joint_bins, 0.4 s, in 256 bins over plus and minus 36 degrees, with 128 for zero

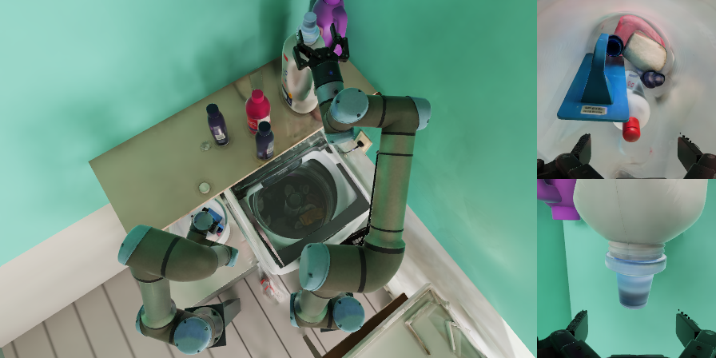R joints 79 -71 44 14 75 -176, 783 -217 1096, 97 9 23, -9 100 -1, 88. L joints 65 -57 138 -175 -70 -79, 463 308 276, 19 28 -94, -83 56 0, 88. Camera 146 -8 1750, 32 -4 -95, -12 -99 0

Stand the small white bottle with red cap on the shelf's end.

113 95 149 154 102 129 254 128 128 128 128 128 128 255
